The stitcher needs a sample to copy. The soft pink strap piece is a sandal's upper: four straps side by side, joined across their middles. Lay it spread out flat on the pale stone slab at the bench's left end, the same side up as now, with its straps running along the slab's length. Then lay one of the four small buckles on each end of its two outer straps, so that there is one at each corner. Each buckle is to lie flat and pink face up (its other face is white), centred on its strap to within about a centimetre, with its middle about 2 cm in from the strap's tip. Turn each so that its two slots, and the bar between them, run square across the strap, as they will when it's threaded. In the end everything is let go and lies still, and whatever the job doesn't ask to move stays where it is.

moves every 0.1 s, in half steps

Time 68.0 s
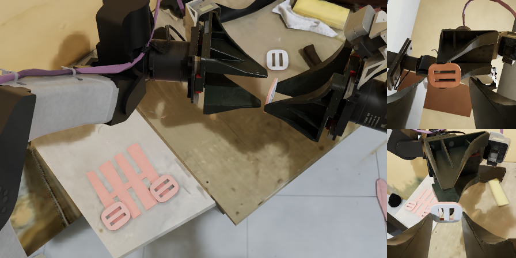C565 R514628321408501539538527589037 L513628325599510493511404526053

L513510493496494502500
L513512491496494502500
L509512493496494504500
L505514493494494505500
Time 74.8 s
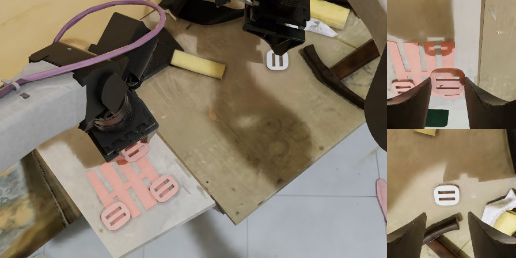C565 R520658364465594503507499600054 L461662320485596525582498558041

R505544493495496494500 L491522513505496514500
R505546487493496495500 L492526503501498512500
R503542488494496497500 L492528497497500512500
R503538486494496497500 L494528497497500510500
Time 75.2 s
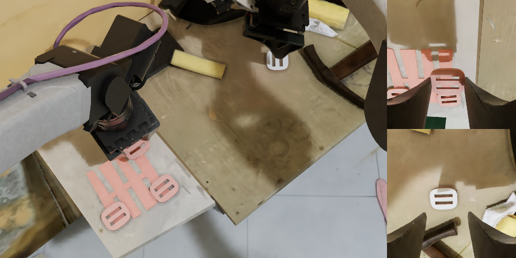C565 R520663364466594503507499600054 L461664321483595526581498558041

R503536486494496497500 L494528497499500510500
R503530488494498497500 L494526497499500510500
R503522488494498497500 L493520495497500510500
R501520488496498498500 L494516497497500510500
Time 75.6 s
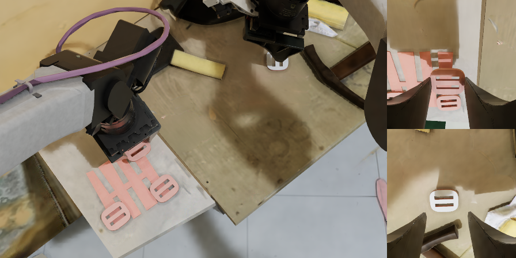C565 R520665364467594503506499600054 L461667321483595526581498559041

R501520488496498498500 L494512497499500510500
R501518486494498499500 L494510497499500510500
R501508488 L494510497499500510500
R499506490 L494510499499502510500
